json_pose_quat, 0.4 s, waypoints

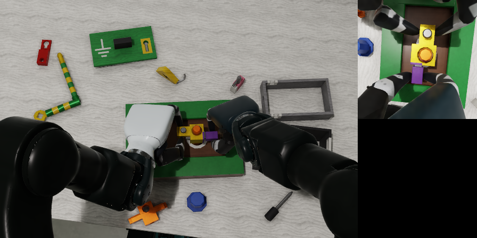R 492 -30 75, -12 25 -96, 96 26 -6, 15, tips -7 75 198, 0 109 196, -12 80 139, -35 88 135, -57 99 133. L 489 34 86, 9 -50 -86, 99 16 1, 19, tips -15 88 186, -7 160 173, 5 111 123, 28 117 119, 51 127 115. Camera 196 -3 1006, 33 5 -94, 14 -99 0
{"right": {"position": [0.492, -0.030, 0.075], "rotation": [0.125, -0.606, -0.783, -0.060], "gripper": 0.015, "thumb": [-0.007, 0.075, 0.198], "index": [0.000, 0.109, 0.196], "middle": [-0.012, 0.080, 0.139], "ring": [-0.035, 0.088, 0.135], "little": [-0.057, 0.099, 0.133]}, "left": {"position": [0.489, 0.034, 0.086], "rotation": [0.205, 0.624, 0.735, -0.166], "gripper": 0.019, "thumb": [-0.015, 0.088, 0.186], "index": [-0.007, 0.160, 0.173], "middle": [0.005, 0.111, 0.123], "ring": [0.028, 0.117, 0.119], "little": [0.051, 0.127, 0.115]}}

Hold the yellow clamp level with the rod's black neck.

{"right": {"position": [0.493, -0.029, 0.077], "rotation": [0.127, -0.600, -0.787, -0.062], "gripper": 0.036, "thumb": [-0.006, 0.068, 0.200], "index": [0.000, 0.113, 0.197]}, "left": {"position": [0.489, 0.033, 0.086], "rotation": [0.207, 0.626, 0.732, -0.170], "gripper": 0.045, "thumb": [-0.016, 0.076, 0.182], "index": [-0.007, 0.167, 0.173]}}
